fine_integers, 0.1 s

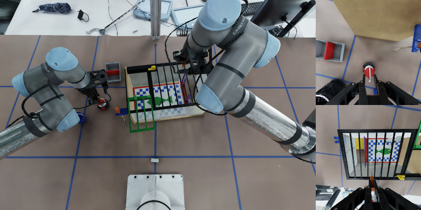R 576 -135 283, 31 4 -95, -12 99 0, 12. L 488 287 104, 0 0 -100, -97 -25 0, 31. Camera 186 -8 796, 35 -2 -94, -1 -100 1
57587,-13537,28295,-1718,28240,297,1218,48829,28714,10445,-24824,19194,5,3053

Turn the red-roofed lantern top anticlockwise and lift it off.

57600,-13531,28283,-1711,28239,293,0,48748,28705,10271,-24776,19243,35,2655
